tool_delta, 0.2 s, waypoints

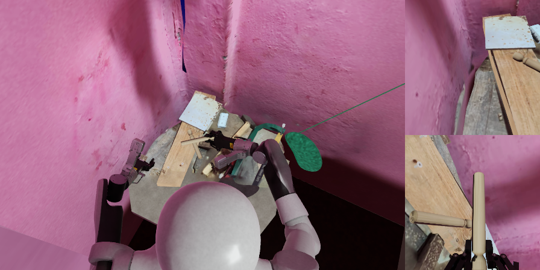R 51 1147 581, -82 38 42, -13 -85 52, 19. L -216 1181 499, 25 64 73, 92 8 -38, 55. Camera 1273, 2 89 46, 100 -2 0

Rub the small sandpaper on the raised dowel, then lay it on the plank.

R500500500500500500481 L481498502502498493501
